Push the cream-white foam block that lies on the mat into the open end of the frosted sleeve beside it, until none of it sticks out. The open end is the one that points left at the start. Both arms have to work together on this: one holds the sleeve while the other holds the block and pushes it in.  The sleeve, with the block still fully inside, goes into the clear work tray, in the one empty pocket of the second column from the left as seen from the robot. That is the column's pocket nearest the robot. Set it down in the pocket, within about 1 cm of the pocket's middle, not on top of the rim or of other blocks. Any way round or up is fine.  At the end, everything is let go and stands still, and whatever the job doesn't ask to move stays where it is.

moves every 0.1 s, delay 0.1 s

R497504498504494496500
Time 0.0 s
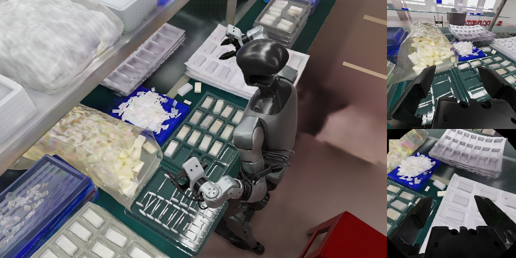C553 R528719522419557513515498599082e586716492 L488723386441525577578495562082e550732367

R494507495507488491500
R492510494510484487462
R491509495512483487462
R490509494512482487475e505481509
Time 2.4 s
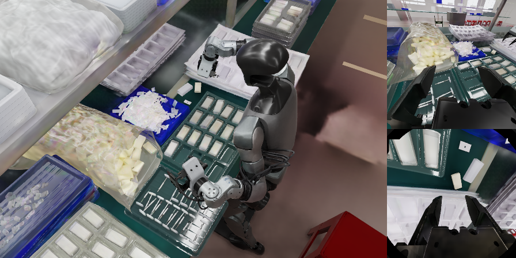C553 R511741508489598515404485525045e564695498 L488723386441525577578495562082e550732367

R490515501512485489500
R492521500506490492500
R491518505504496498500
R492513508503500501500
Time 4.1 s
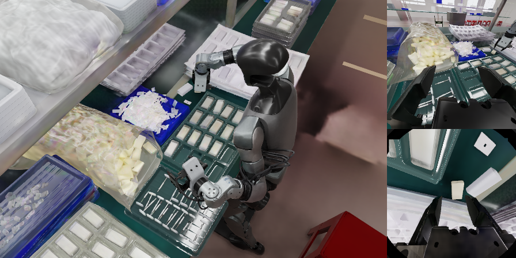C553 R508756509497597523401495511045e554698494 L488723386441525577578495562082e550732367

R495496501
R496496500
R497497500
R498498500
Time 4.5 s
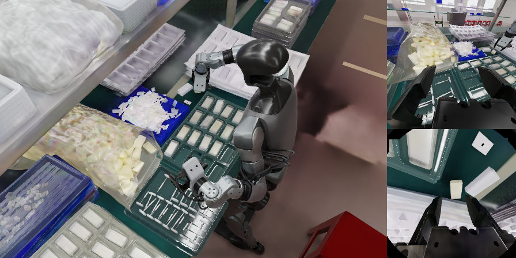C553 R507755510496597524401494511045e554697493 L488723386441525577578495562082e550732367

hold
hold
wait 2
R499508503500500499500
R498515505499500498500
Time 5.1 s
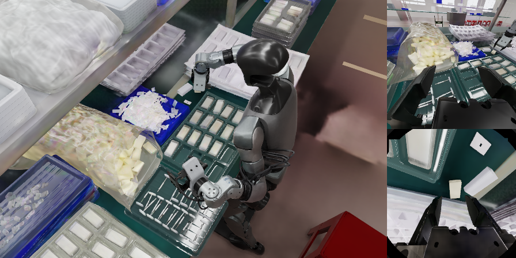C553 R506755510496597524401493512045e553698493 L488723386441525577578495562082e550732367

R499519507500500497500
R502517508500501496500
R503512506501501497500
R504510506
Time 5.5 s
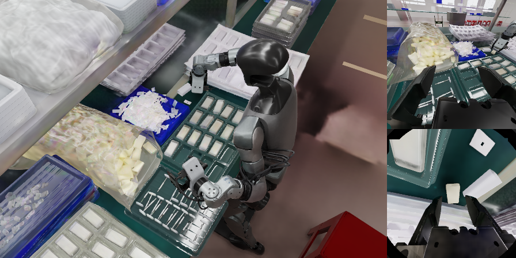C553 R505761511498597522401495511045e550700490 L488723386441525577578495562082e550732367

R504509505
R504511504
R504509504
R504510504
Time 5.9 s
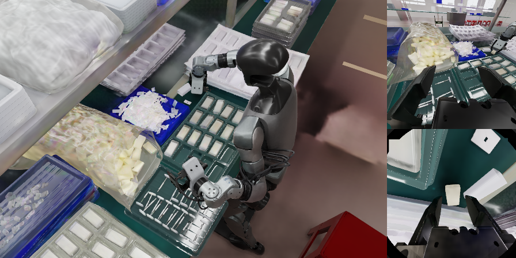C553 R504762511498597522401495512044e548701489 L488723386441525577578495562082e550732367

R505512504
R505514504
R506514504
R507513504
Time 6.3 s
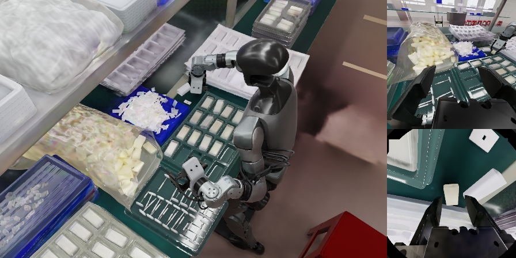C553 R503762512497597522401495512043e547701488 L488723386441525577578495562082e550732367

R509513502
R509513501
R509513501
R509513502
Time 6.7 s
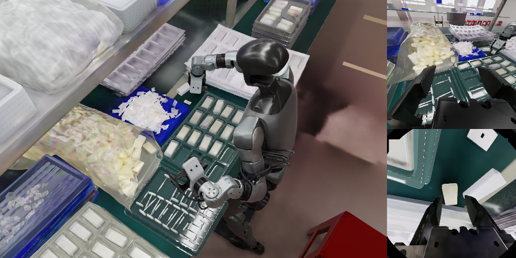C553 R503762512497597523401494512043e547701487 L488723386441525577578495562082e550732367

R509513502
R509513501
R509513501
R509513501
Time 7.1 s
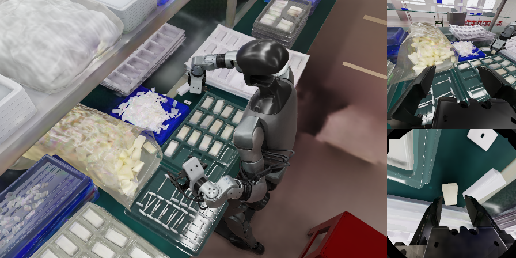C553 R503762512497597523401494512043e547701488 L488723386441525577578495562082e550732367

R509513501
R509513501
R509513501
R507503499500499499500
R505492498500499500500
R508493496
R509494497
R507498498
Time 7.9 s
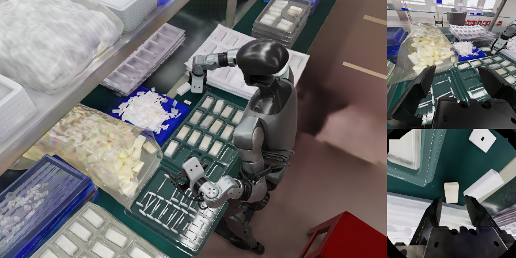C553 R504760511496597523401493510043e550700490 L488723386441525577578495562082e550732367

R506501501
R505502502
R505502503
R505502503
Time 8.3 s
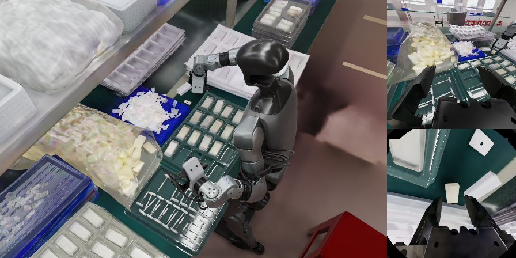C553 R504759510496597523401493510043e551700491 L488723386441525577578495562082e550732367

R505502503
R504502502
R503501502
R502500501
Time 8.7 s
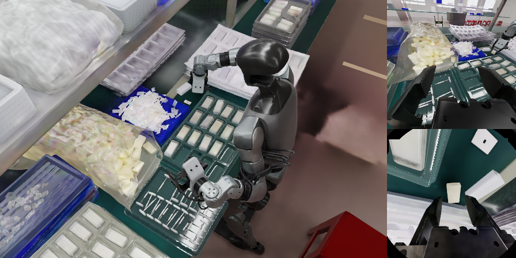C553 R505760511496597523401494511043e551700491 L488723386441525577578495562082e550732367

hold
hold
hold
hold
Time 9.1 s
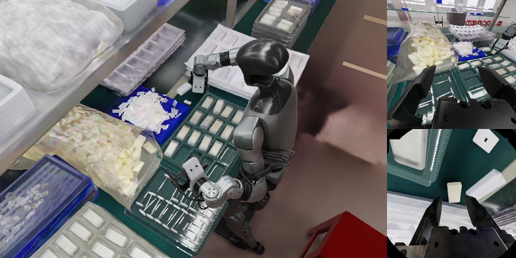C553 R506760511497597523401494511043e551700491 L488723386441525577578495562082e550732367

R500503501
R500506502
R500508502
R498509499
R497509499
R497509500
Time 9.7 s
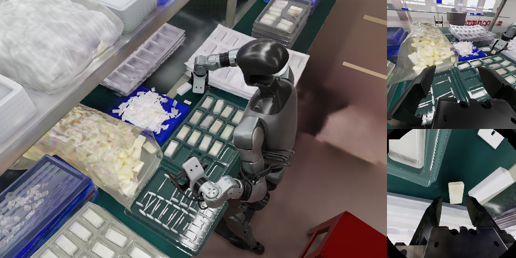C553 R506762512497597523401494512043e550701490 L488723386441525577578495562082e550732367

R498509500
R499509500501500500500
R498507499
R498504498
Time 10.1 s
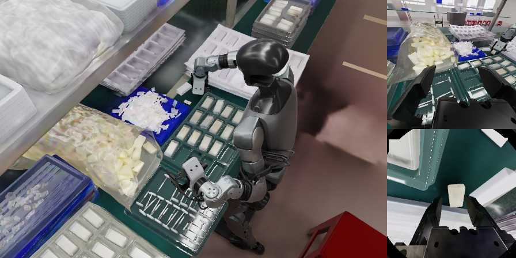C553 R506765513497597523401494513043e549702489 L488723386441525577578495562082e550732367

R498502499
R498501499
hold
R498501498
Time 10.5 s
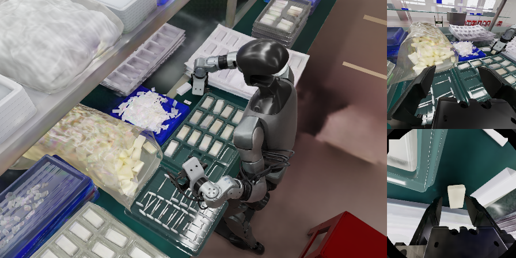C553 R506765513497597523401494513043e549703489 L488723386441525577578495562082e550732367

R498500498
hold
hold
hold
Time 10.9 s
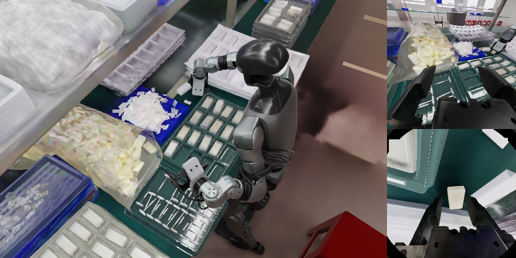C553 R506765513497597523401494512043e549703488 L488723386441525577578495562082e550732367

R499500500500499500460
R500500500500500500460
R500500500500500500470
R500499501500500500472
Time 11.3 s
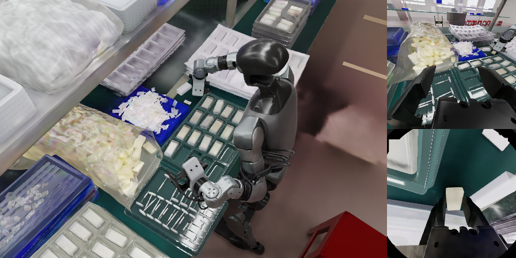C553 R506766512497597523401494512028e549703488 L488723386441525577578495562082e550732367

R500499501500500500472
R500499500500500500472
R500479498
R500460496
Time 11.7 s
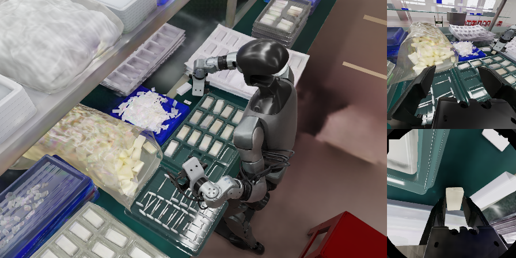C553 R506764513498597524401495512028e550701489 L488723386441525577578495562082e550732367

R499453484496500501490
R499458473493501501490
R499472462490502502490
R499481456488502502490
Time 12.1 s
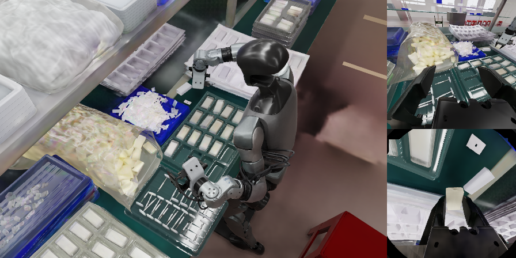C553 R506750506497598520401495512028e553696493 L488723386441525577578495562082e550732367

R499487460489502502490
R500487461489502502490
R499487460489503503490e499489501
R499487462489503503490e498487500
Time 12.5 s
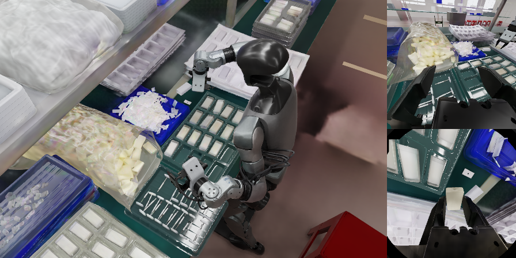C553 R505746492496600509401495514028e553694494 L488723386441525577578495562082e550732367

R502489462489503501490
R504493462488502500490
R501491463489502501490
R499491472492501502490
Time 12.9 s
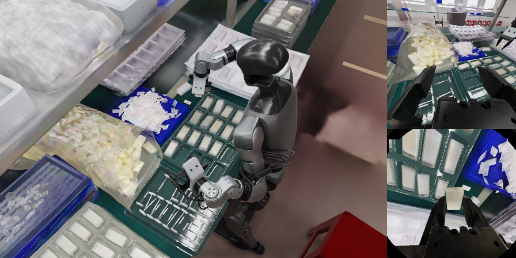C553 R506743481495600498402495517028e552691493 L488723386441525577578495562082e550732367

R498492476493500502490e496491498
R499493478494500502490e496490498
R501495479494501500490
R502498483494502499490
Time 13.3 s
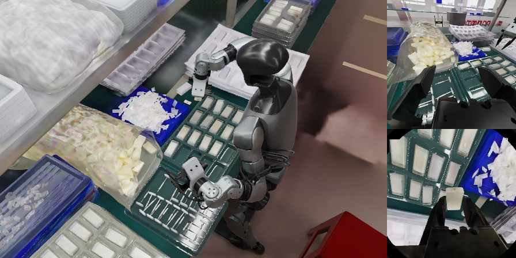C553 R506740474493599492402495518028e550689493 L488723386441525577578495562082e550732367

R500496485495501500490
R499495485495500501490
R498495486496499502490
R498495486496499502490e498494498
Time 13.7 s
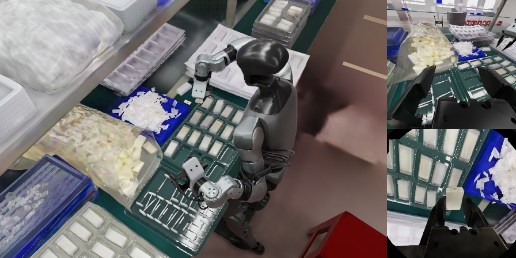C553 R506740471494599489402496520028e550688492 L488723386441525577578495562082e550732367

R498495486496499502490e497493498
R500498489496500500490
R501500494497501499490
R500499496
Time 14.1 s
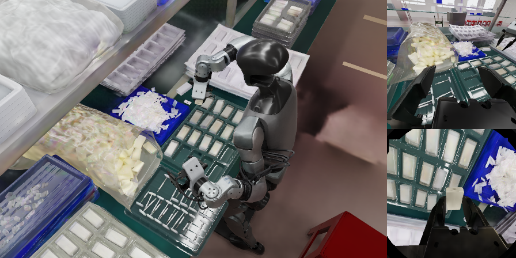C553 R506739468493599486402496520028e549687492 L488723386441525577578495562082e550732367

R500499496
R499499496
R499499496
R499499497
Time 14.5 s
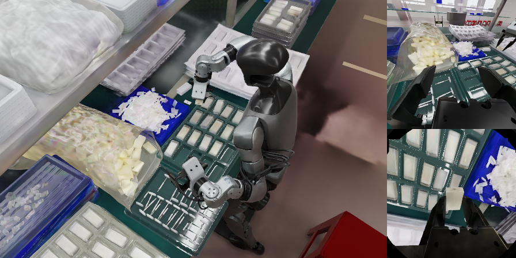C553 R506739467493599486402496520028e549687492 L488723386441525577578495562082e550732367

R499499498
hold
hold
hold
